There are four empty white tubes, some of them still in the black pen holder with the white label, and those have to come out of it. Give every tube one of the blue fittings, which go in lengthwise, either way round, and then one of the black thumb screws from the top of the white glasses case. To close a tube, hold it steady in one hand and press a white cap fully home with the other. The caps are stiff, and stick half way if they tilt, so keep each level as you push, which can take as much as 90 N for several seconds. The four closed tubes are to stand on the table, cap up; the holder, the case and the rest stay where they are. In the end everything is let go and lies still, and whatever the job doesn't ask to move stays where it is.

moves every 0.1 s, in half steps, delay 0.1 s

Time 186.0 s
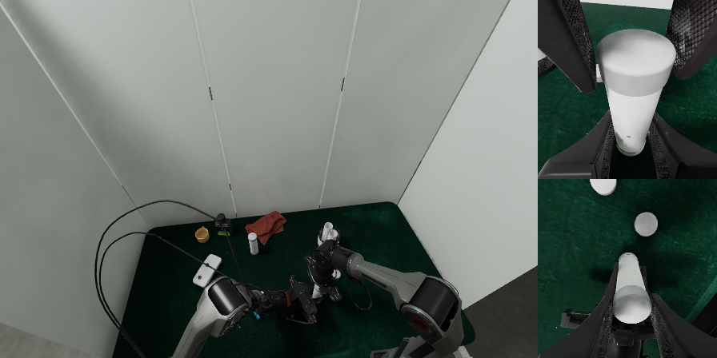C545 R537717329501600498551498414045 L540734330584544532536500407031

R501496497
R502470504503496501500
R504444512507490505500
R508444521514480511500 L488474508
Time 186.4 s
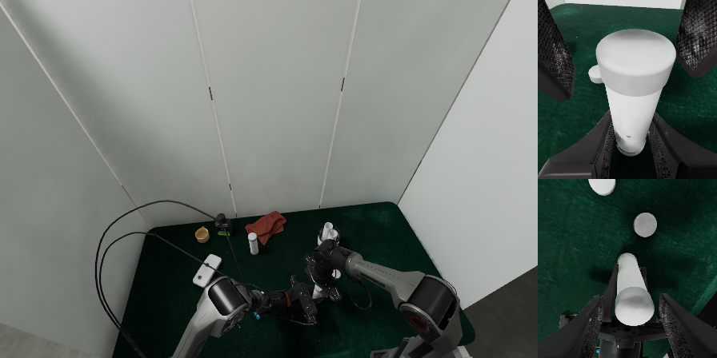C545 R537716329502600498552497414055 L540734330584544532535501406031

R515454529521472514500 L478448514498494501490
R515474529522470513500 L455450525498490501490
R514488527524472512500 L433464541498484501490
R511492526524474512500 L421482547498482501490
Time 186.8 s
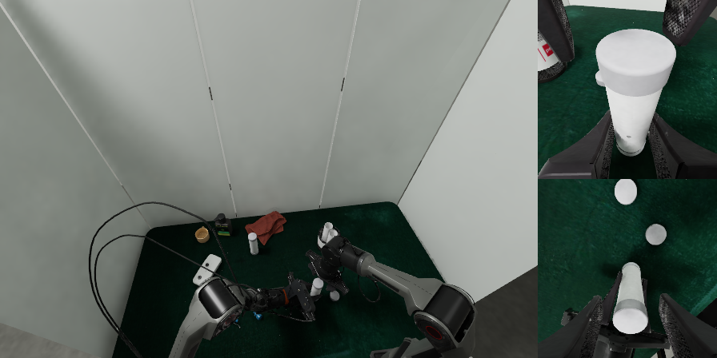C545 R539711333495600507565509424055 L535728332582545535539500408031

R512492528523476511500 L415492545496480502490
R512492528524478508500 L417492544498480501490
R512492528524478508500 L419490544499480498490
R508492521519484506500 L444486531501488497490
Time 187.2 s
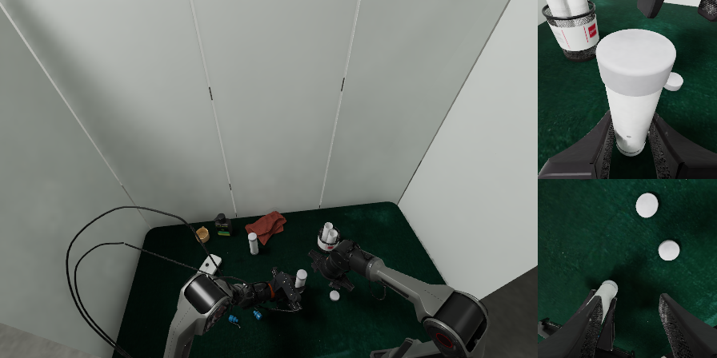C545 R542712337490598517573519435055 L521729339576549542549499413031

R508490521521484505495 L446484530503488496490
R509490522522482504495 L439484535503486496490
R513492525524480503500 L426486540503482496490
R509490522520486503500 L445486533504486495490
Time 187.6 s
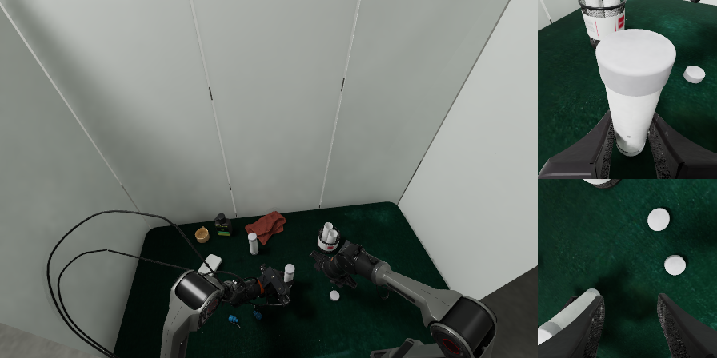C545 R543712339487596524578525443052 L512729344573549547555498416031

R509490522521486501500 L444486531504486495490
R510490524522484500500 L439486534505484497490
R514490527525480501500 L426486540505480497490
R508488521519486502500 L445486533505486497490
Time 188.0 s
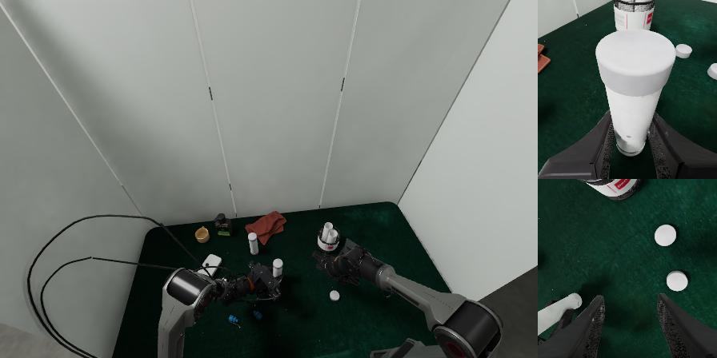C545 R545712342485594531583529453052 L502729349568549554562498422031

R506488521521484501500 L443486534505486497490
R507488523522484500500 L437486534507484496490
R511490526526480498500 L426486540507480496490
R508488521521486498500 L444486531507486496490
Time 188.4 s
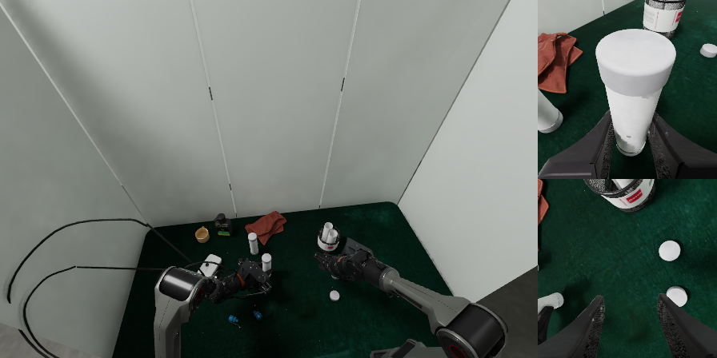C545 R547713344483591538588532464052 L492729354563549560570499428031

R508488521521486498500 L444488531505486497490
R510486524523484497500 L436490533507484496490
R512488528525480496500 L425492538507480496490
R506486521521486498500 L443492529505486497490
